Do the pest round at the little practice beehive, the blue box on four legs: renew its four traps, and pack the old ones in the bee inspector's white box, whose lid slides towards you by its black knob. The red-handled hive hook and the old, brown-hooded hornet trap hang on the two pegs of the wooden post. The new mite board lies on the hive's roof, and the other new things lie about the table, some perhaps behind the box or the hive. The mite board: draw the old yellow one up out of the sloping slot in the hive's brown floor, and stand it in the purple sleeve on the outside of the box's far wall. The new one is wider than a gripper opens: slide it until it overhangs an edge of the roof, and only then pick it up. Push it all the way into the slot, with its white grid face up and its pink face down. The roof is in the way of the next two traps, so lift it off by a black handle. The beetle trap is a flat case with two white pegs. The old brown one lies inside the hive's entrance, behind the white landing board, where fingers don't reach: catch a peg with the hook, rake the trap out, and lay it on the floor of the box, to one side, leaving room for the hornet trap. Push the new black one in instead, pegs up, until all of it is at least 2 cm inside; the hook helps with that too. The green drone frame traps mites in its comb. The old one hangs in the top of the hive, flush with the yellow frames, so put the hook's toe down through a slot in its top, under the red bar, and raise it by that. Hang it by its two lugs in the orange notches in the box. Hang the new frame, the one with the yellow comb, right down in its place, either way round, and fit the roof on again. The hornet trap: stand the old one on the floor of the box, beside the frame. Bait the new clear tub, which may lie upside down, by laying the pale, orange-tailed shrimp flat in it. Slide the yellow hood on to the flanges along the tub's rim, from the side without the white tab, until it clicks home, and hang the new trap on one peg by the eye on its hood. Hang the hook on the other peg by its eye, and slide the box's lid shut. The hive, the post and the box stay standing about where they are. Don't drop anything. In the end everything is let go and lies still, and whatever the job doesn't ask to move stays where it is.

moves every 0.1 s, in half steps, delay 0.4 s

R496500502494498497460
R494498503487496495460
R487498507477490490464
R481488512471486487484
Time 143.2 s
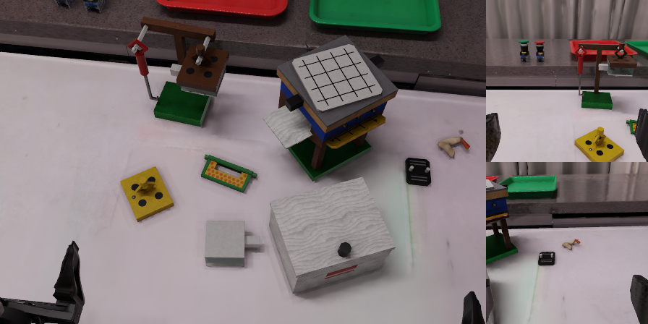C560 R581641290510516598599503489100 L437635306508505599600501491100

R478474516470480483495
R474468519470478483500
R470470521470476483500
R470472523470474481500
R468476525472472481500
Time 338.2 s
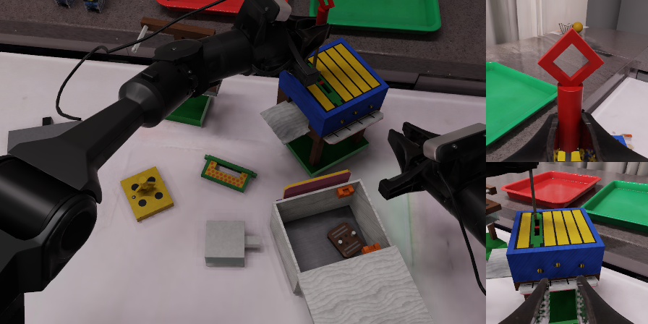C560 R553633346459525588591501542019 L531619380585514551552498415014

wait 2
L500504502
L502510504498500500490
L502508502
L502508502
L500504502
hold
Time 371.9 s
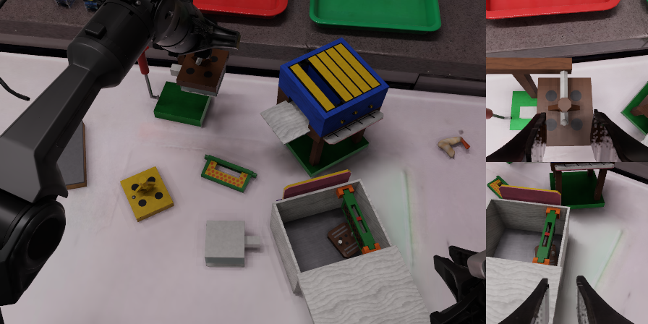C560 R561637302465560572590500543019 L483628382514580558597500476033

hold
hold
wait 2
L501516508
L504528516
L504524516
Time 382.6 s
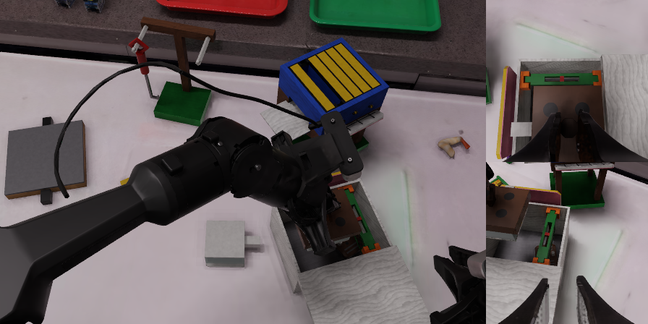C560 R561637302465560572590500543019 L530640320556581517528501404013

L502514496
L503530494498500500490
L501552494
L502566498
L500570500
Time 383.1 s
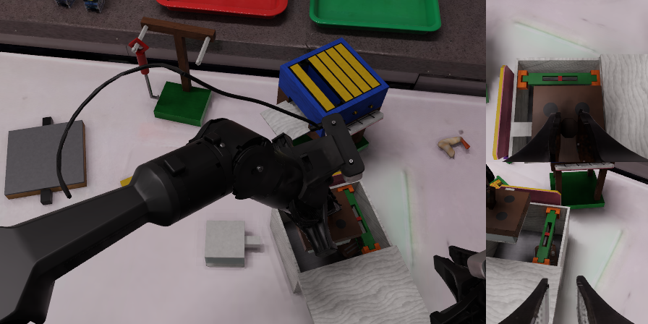C560 R561637302465560572590500543019 L530641320556581517528501404013

L498570500500504500490
L496564498
L494556497
L494540499
L494532501
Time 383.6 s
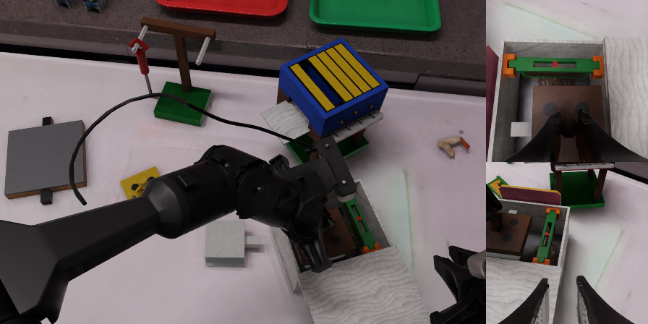C560 R561637302465560572590500543019 L530654318555582516529498404013

L496526500500502502490
L496520498
L496518498
L496518496
L496520496
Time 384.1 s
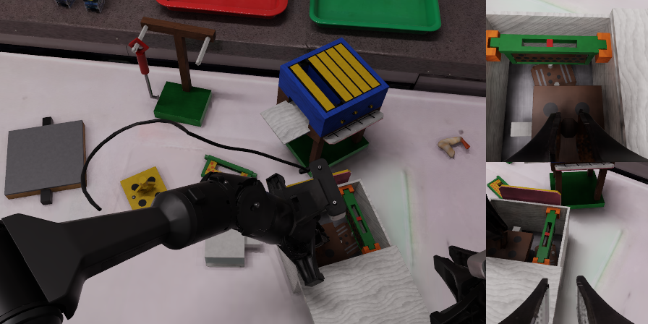C560 R561637302465560572590500543019 L529663317556581515529498404013

L496516496
L495510494
L495510494498506502490
L495510494498506504490
L493510493498504504490
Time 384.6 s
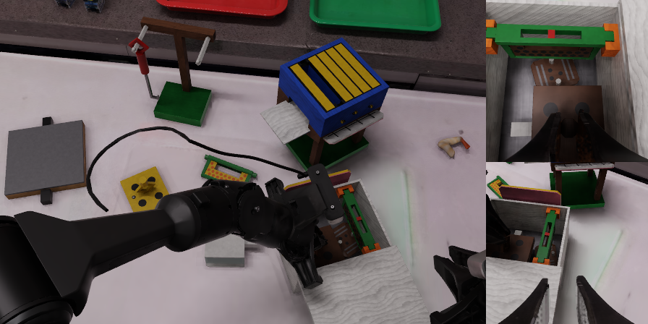C560 R561637302465560572590500543019 L529665318556581516530498404013

L493510493
L493510495
L496504500500502502490
L499500506502500500490
hold
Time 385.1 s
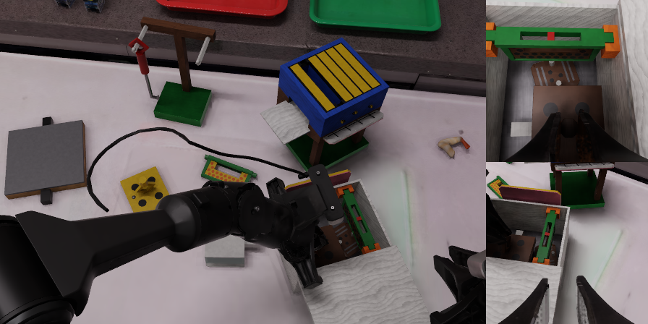C560 R561637302465560572590500543019 L529665318557581516528499404013

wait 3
R500502500500500500530 L500500502500500500522
R500500500500500500530 L500500502500500500522
R500500500500500498517 L500500502500500500517
hold
L502496500
L502496500
L502496500
R491504495498496498500 L494478499
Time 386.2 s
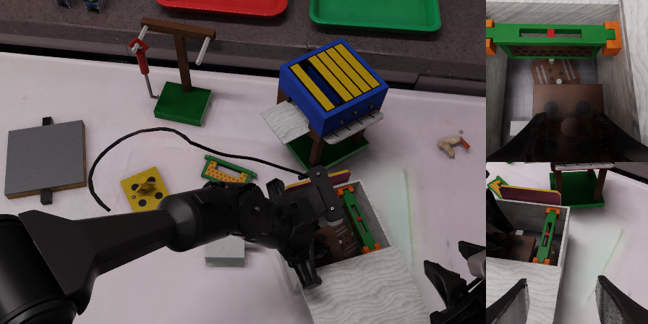C560 R561638302465560572590501543049 L529666318556581516528499404034

R481510488494490499500 L488462499
R467516475488484497500 L471442509500492500500
R460522466483480494500 L456430521498484502500
R462522466483480496500 L458436524498482502500
R461526458479478492500 L450454537496474504500
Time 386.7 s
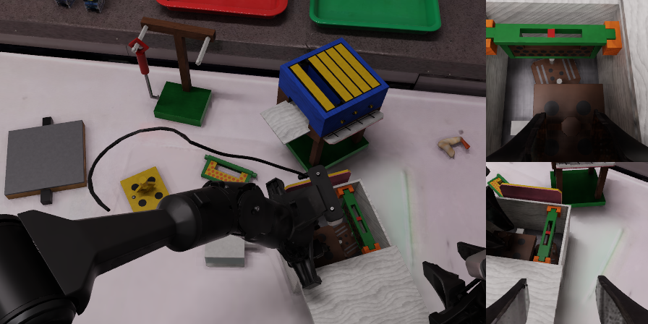C560 R560638302464561571589500545049 L528665318556581516528499404034

R460528448477474488500 L443470548495466507500
R470522459481480490500 L456480539496472504500
R477526454482480486500 L456490543496470504500
R479528450482478480500 L451498549495466507500
R480532446481476476500 L443508556493460509500
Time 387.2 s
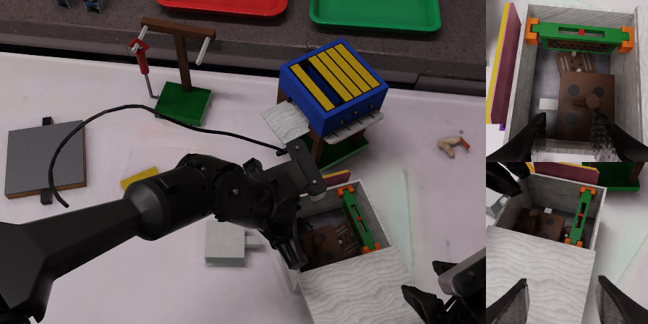C560 R552643294458570557582503558049 L519656323550584521541498409034

R489532451483478474500 L438518563493456509500
R492540477490486479500 L440534562493456511500
R490548499495492486500 L442546562491456511500
R495538511499498492500 L463534546495470509500
R496538517503500494500 L467534546495470509500
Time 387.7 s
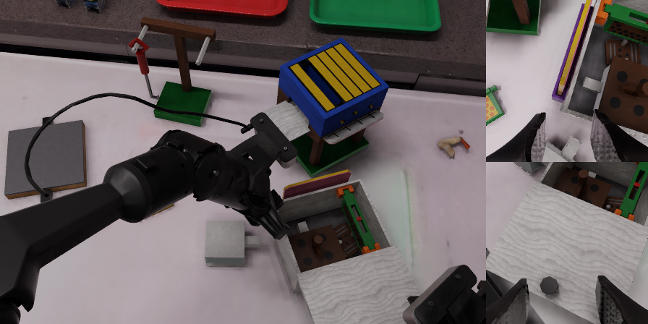C560 R547648284458582540571502570049 L508656333540587528562497421034

R496538517503500494500 L467536548497470508500
R497534514503500494500 L470534543497474506500
R501524510504500496500 L470530543497476506500
R505514508504498496500 L476524541499480506500
R509510505504498496500 L480520538499480506500
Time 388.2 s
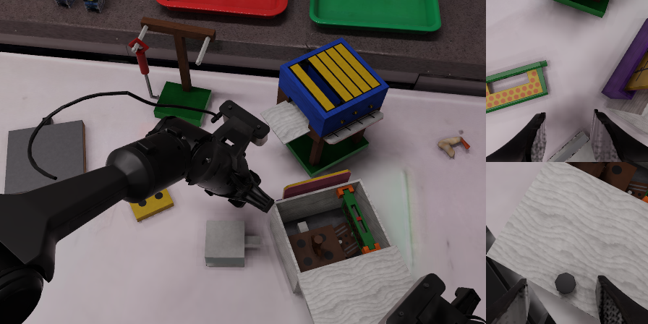C560 R544655284461585536570502572049 L500664341527591531579497439034

R508508503504498496500 L481516532499484506500
R506508503 L483514526499486506500
R506508501 L484510522501490506500
R506506501 L486508522501490506500
R504504500 L488506521501492506500
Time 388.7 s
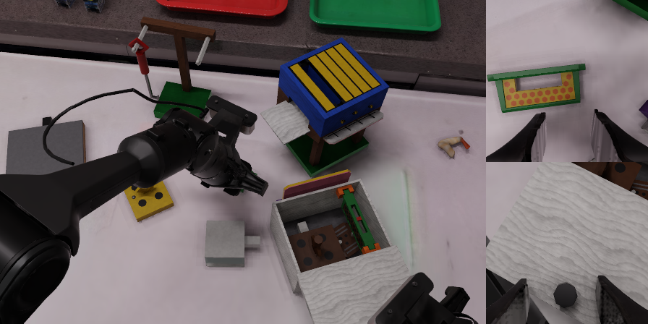C560 R543657285461585536570502572049 L495670348519593531588498452034

R502502500500498498500 L488506521500492504500
R502500498 L488506519500492504500
L489502513500494504500
L493498509
L493496507
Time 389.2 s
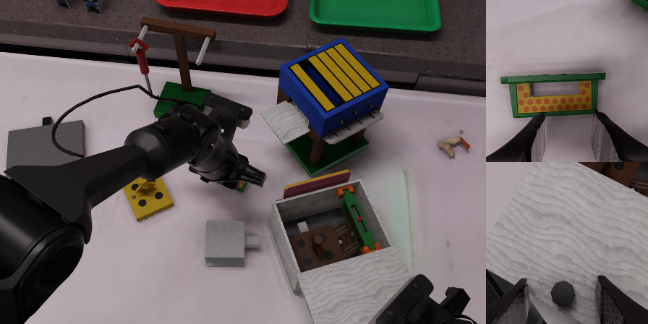C560 R544658285462585537570500572049 L494672351515594531591499458034

L495496507
L495496507
L495496507
L494496505
L496498502
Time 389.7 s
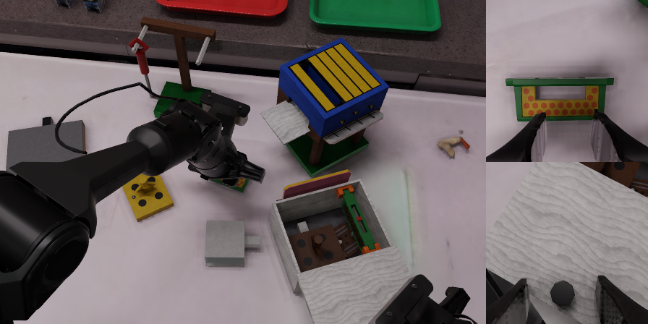C560 R544658285462585536569500572049 L493673352514594531592499460034

hold
hold
hold
hold
R498500500500500500460 L500500500500500500540
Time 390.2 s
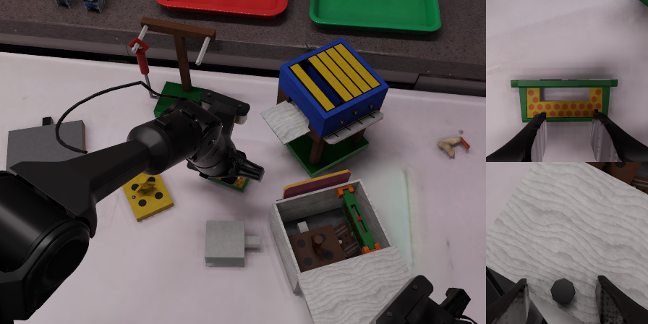C560 R544658284462585536569500572049 L493673353513594531592501460034

R500500500500500500460 L500500500500500500540
R498500500500500500465 L500500500500500500540
R498500500500498498484 L500500500500500500532
R500500500500500500484 L500500500500502500520
R500498502500500500484 L500500500500500500507
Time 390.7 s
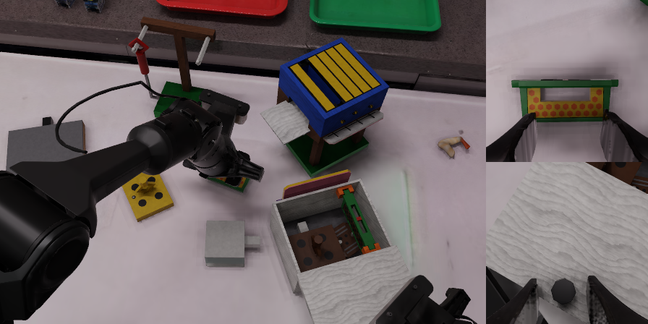C560 R544658284462585536569500572017 L493673353513594532592501460067

hold
hold
hold
R494500521
R488500539
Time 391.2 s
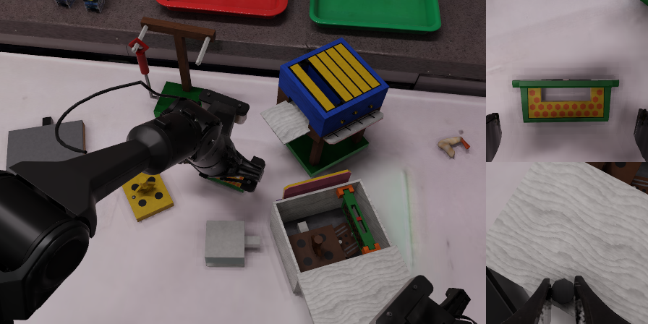C560 R544658284462585536569500572017 L493673353513594532592501460099

R483496564
R478494579
R482494562
R483492564504500502490
R482494560
R482492560
R485490552
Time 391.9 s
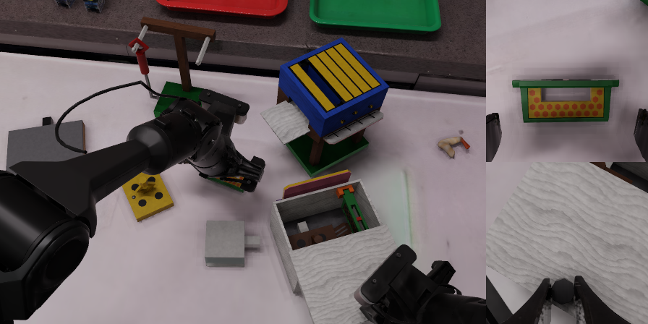C560 R541658296463586534569501573017 L493673353513594532592501460099

R486490544
R490490537504500504490
R493488527504500504490
R492488523506500503490
R494488521504500504490
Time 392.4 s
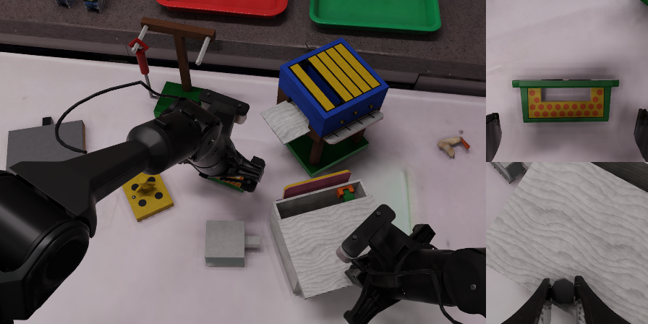C560 R538658306463587534569501573017 L493673353513594532592501460099

R494486521504500504490
R495486515506502503490
R497488508504502504490
R497488506
R497486506
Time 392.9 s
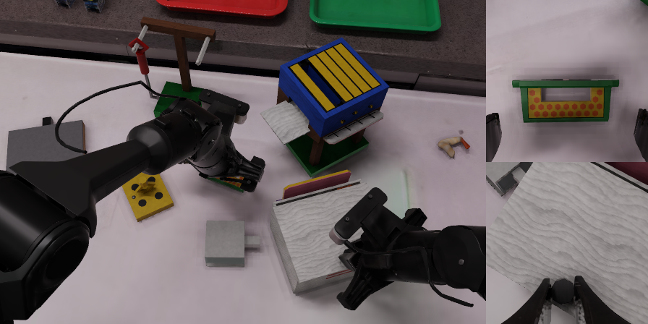C560 R536658311463586534568501573017 L493673353513594532592501460099

R498486504504502504490
R498488502
R498488502
R498494504
R499500506502502500490
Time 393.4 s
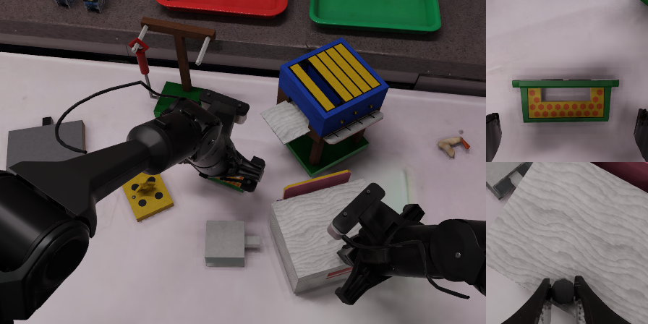C560 R536658312463586534568501573017 L493673353513594532592501460099

R499504506
R499502506
R501502506
R501502506
R501502506
R501502506
R501502506
R501502506
R500502504
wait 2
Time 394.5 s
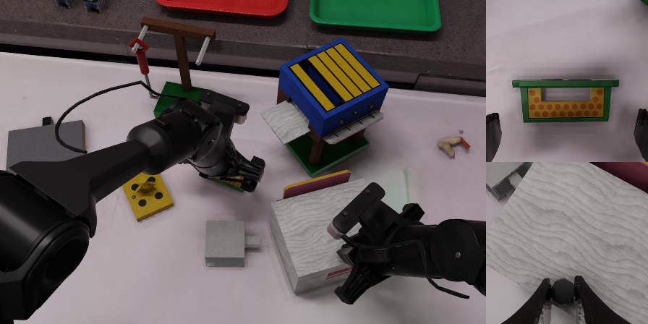C560 R536658312463586535568500573017 L493673353513594532592501460099

L502516504
L503530508
L503530508
L505530512
L505526512
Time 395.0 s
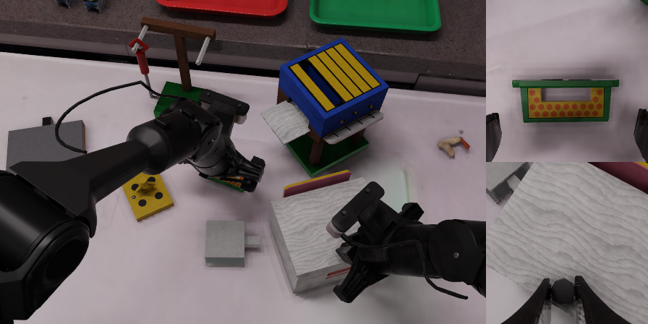C560 R536658313463586535569500572017 L492673353513594531592501460099

L505524512
L505520512
L505512510
L505510512
L505512512
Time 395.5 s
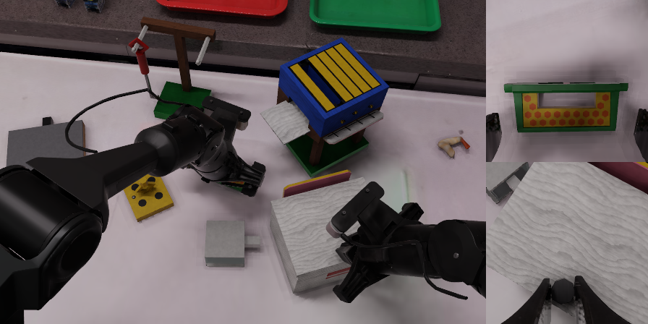C560 R536658313463586535569500572017 L493679354512595530592501460099

L505514514
L505514512
L503508510
L503502508
L501498506
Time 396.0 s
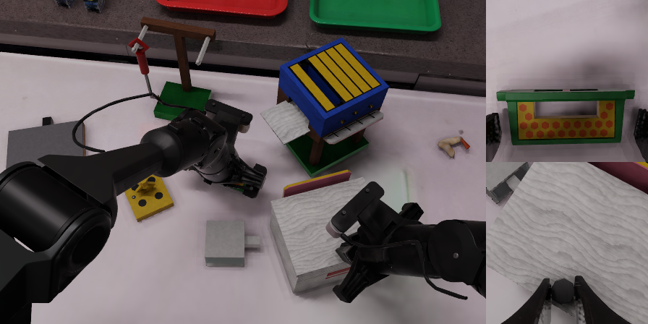C560 R536658313463586535569500572017 L494682355512594530591501460099

L501498506
L501498506
L501498506
L500498504
hold
hold
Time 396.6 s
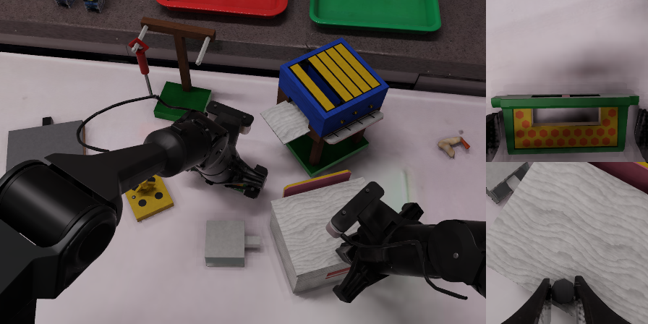C560 R536658313463586535569500572017 L494684356512594531591501460099

hold
hold
R502500500498500500524 L500500500500500500460
R502502500498498500524 L500500500500500500460
R500500500500498500519 L500500500500500500460
R502494498 L500500500500500500460
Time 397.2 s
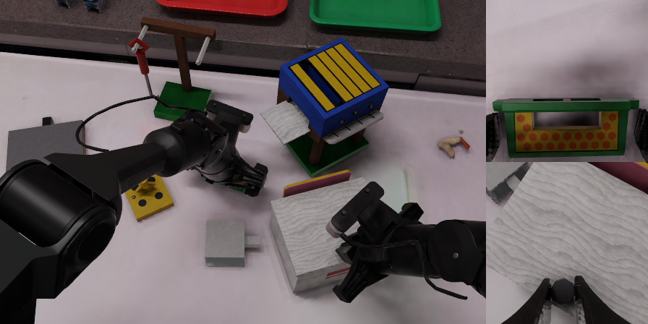C560 R536658313463586535569500572017 L494683356513594531592501460099

R500494496 L500500500500500500460
R500494496 L500500500500500500460
R500494496
R507478489 L500480500
R512462483498500502500 L498460498
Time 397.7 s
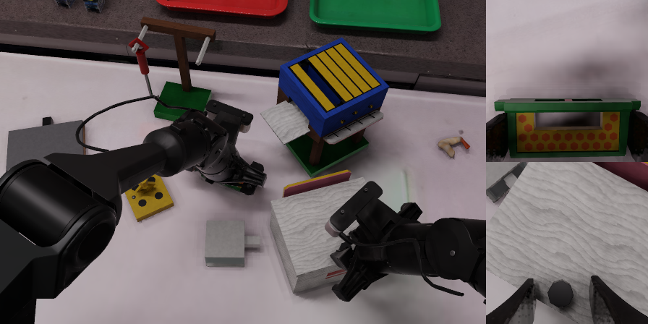C560 R536659313463586535569500572039 L494683356513594531592501460085

R504446496489502513500 L501436494504502498490
R491436513482506524500 L507416491510504495490
R477430527479508532500 L509422471519508488490
R467432530476506537500 L509438449524512481490
R470454521479504528500 L507464451522512484490
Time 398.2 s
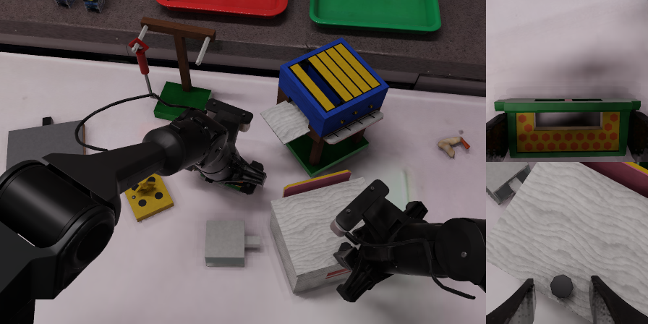C560 R537654312461585535569502572039 L494680356513594531592501460085

R468454521479504528500 L505468449524512481490
R466448526477504531500 L501466448528510479490
R468452521479504528500 L501470452526510479490
R464452526477508535500 L507464455530510475490
R461452532474508539500 L512456457531512473490
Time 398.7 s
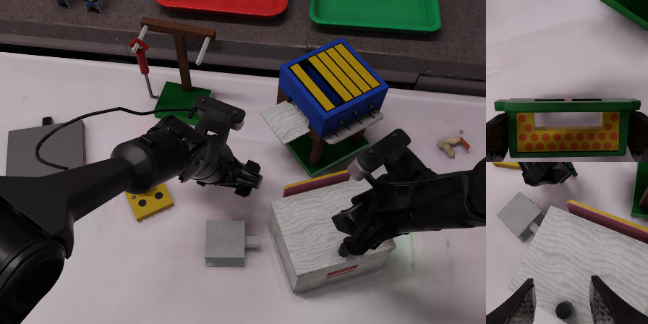C560 R533640320447579529571522567039 L493669349523587543590497457085

R456462541472510543500 L528444457535514468490
R454474541472510545500 L542438461537516466490
R461494528476506537500 L559434472535520466490
R468504517479504530500 L570434479533520466490
R472502505484500524500 L563446485525516473490
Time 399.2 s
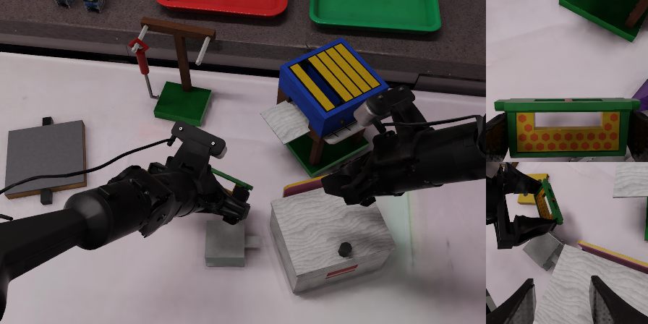C560 R528631329434571525568543559039 L493661339539573556586493450085

R477494494490498519500 L559452488520514478490
R481486490493496515500 L554458492516512480490
R484484486495496511500 L550460495514510482490
R484484486495496511500 L546460499514510482490
R484484486495496511500 L544462501514508484490
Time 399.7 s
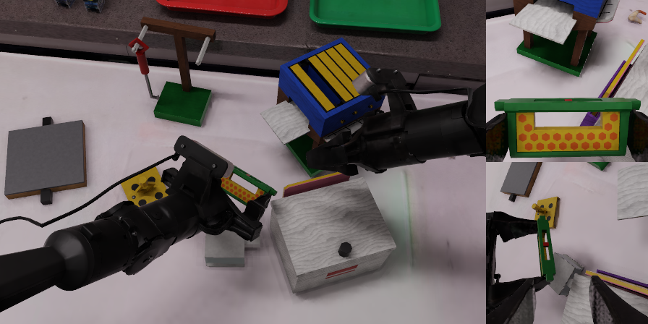C560 R524634336426563523565558549039 L503651334557555561578488439085

R484484486495496511500 L537466504512506485490
R486486485495496509500 L535470504513506487490
R491490489497496506500 L531474507511504489490
R495494492 L533474507509506489490
R498496496 L533476507509506489490
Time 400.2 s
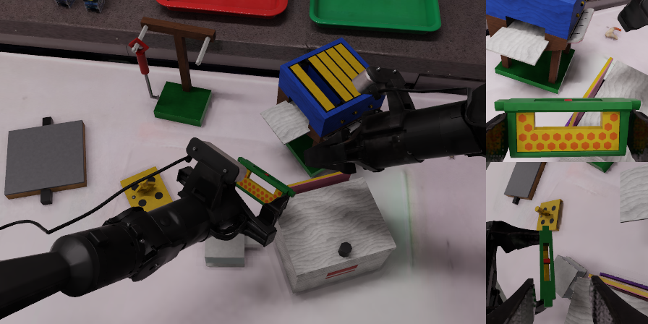C560 R523633336424561522563560549039 L509647332563548561574486434085

L533476507509504489490
L529480505509504489490
L525482507507504491490
L519484508507502491490
L519486508507502491490
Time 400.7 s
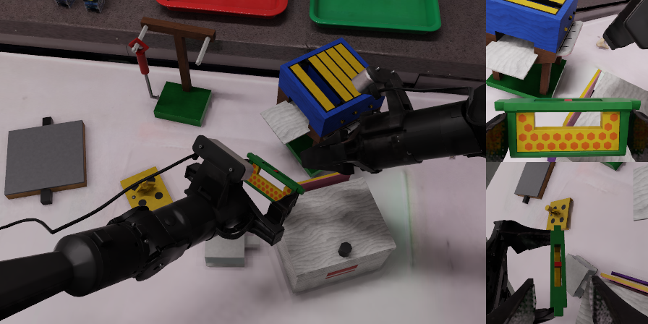C560 R522632335422560520561563549039 L512645332566545560572486432085

L517488508507502493490
L517488506507502493490
L515488505505502493490
L510490503
L504494504
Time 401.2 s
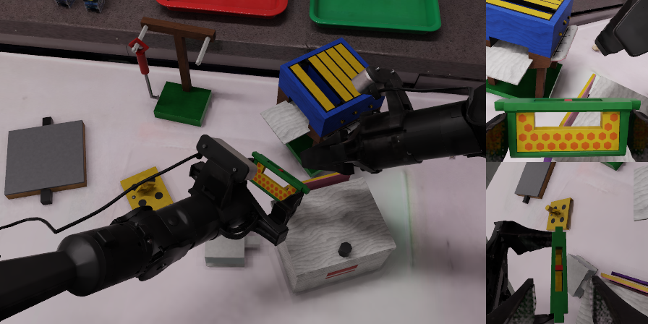C560 R522632334422560520561562549039 L513644332567543560571486431085

hold
hold
hold
R488510501500500498494
R476520504502502498494
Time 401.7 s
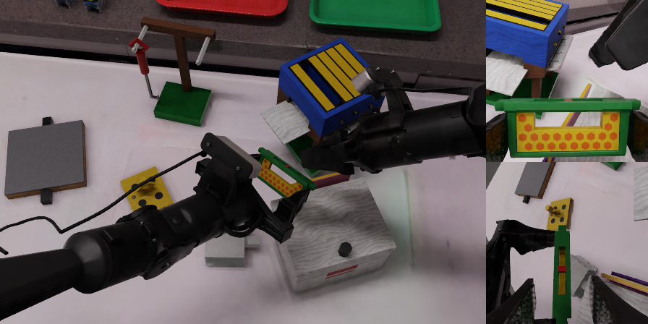C560 R522632334422560520561563549039 L515643332569540561570485430085

R476520504
R475526507
R477528506
R477530508
R479530506
R484526506
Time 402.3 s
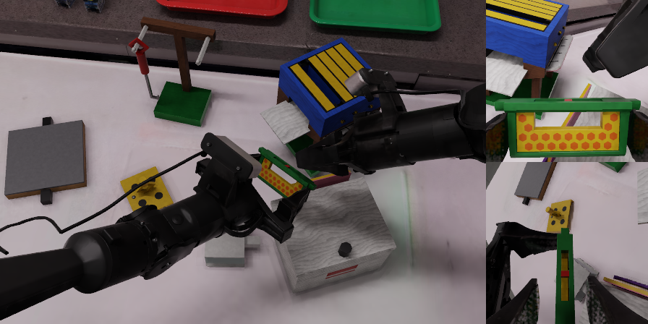C560 R520632335422559521561562550034 L515643332569540561570485430085

R486524505
R485524508
R483524506
R484522506
R490518505
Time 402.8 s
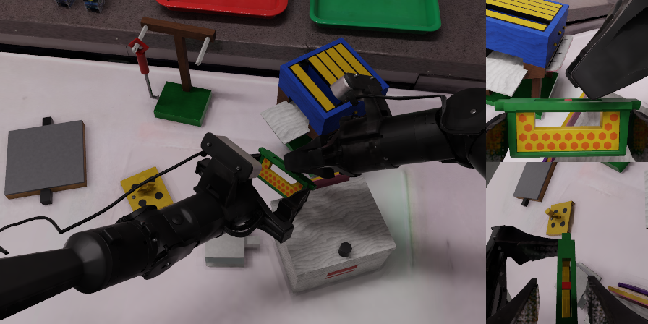C560 R517635336422559522561562550034 L515643332569540561570485430085

R494514505
R496514502
R496512502
R496512502
R496510502
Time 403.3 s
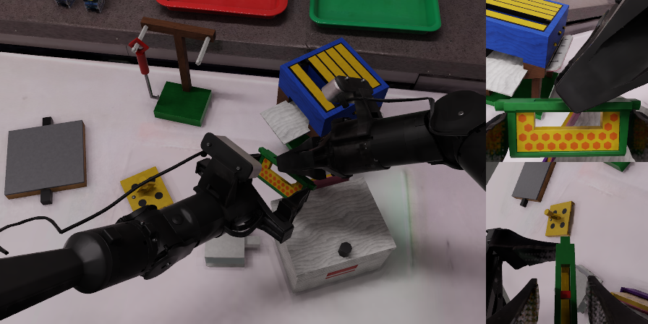C560 R515637336422559521561562549034 L515643332569540561570485430085

R498508500
R500504500
hold
hold
R500502498500500498466
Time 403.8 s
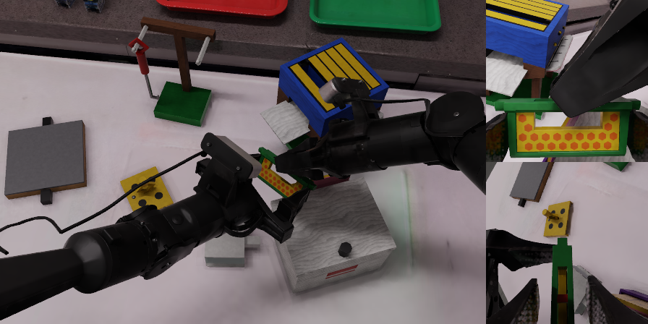C560 R514638337423560522562562549034 L515643332569540561570485430085

R500502498500500498466
R500500500500500498481
R502500500500500498486
R502502500500500498486
R502500500500500498486
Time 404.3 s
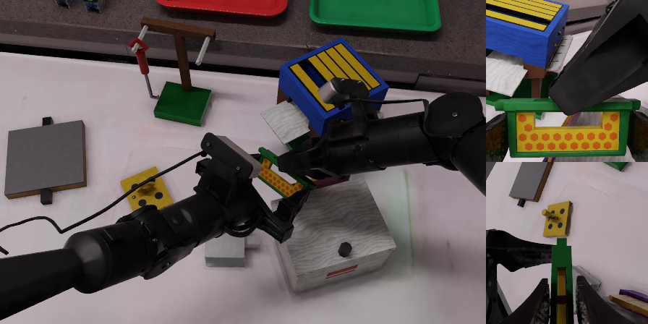C560 R514638337423560522562562549015 L515643333569540561570485430085

hold
hold
hold
hold
L500498500500500500516
L500498500500500500516
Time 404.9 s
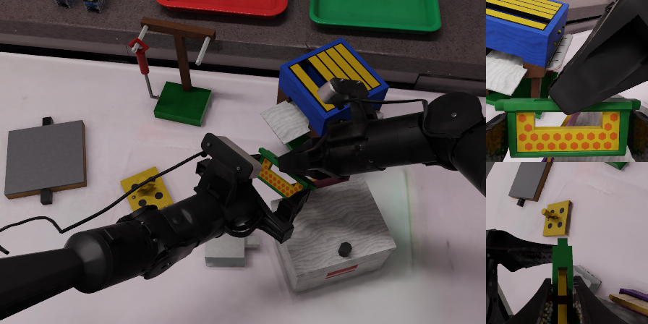C560 R514639336423560521562562549015 L515643332569540560570485430085

L500498500500500500514
hold
hold
R498496498
R498498498
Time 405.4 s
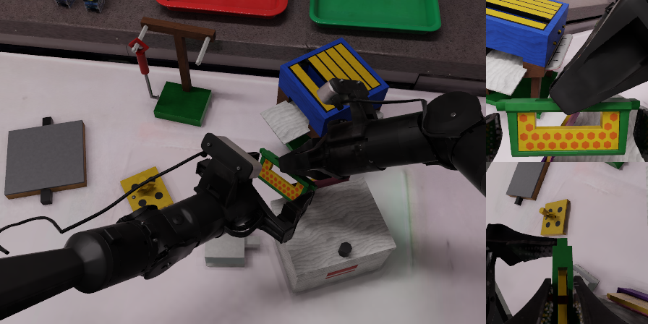C560 R514639337424561522563561549015 L515643332569540560570485430099

R504488516508504497490 L487494487
R511480533513506493490 L471488477
R520464556523510486490 L447494471496494504500
R528452572530514481490 L424514470493488509500
R527454570528514481490 L423528476489486509500
R527454570528516481490 L418540488487482509500
R527452570530516481490 L415550499485478512500
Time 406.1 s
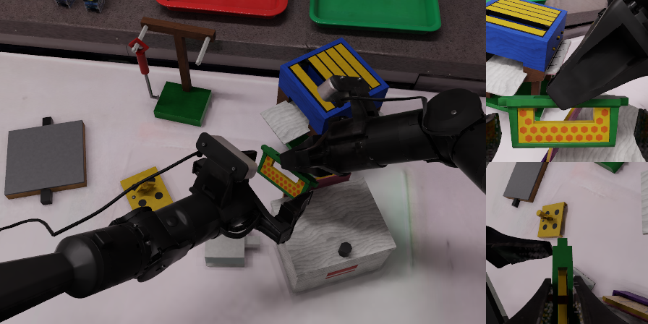C560 R515637340426563525565556551015 L513639330569538561570485430099

R530450573532516481490 L412558503485476512500
R532448577534516480490 L410562505485474512500
R533446581536516480490 L410562505485474512500
R533444583536518480490 L410560503483474512500
R533446585538518480490 L410560503483474512500
